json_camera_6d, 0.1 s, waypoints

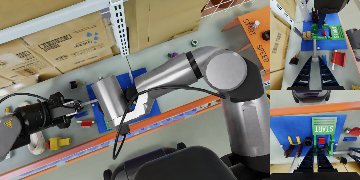R -72 39 808, -5 4 100, -95 30 -6, 8. L -208 58 804, 58 -18 79, 30 95 -1, 20. Camera 846, 0 -19 -98
{"right": {"position": [-0.072, 0.039, 0.808], "rotation": [0.299, 0.954, -0.024, -0.953, 0.297, -0.061], "gripper": 0.008}, "left": {"position": [-0.208, 0.058, 0.804], "rotation": [0.754, -0.243, -0.611, 0.303, 0.953, -0.006], "gripper": 0.020}}

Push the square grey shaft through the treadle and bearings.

{"right": {"position": [-0.072, 0.039, 0.808], "rotation": [0.296, 0.955, -0.027, -0.953, 0.293, -0.076], "gripper": 0.000}, "left": {"position": [-0.204, 0.057, 0.804], "rotation": [0.754, -0.239, -0.612, 0.301, 0.954, -0.002], "gripper": 0.000}}
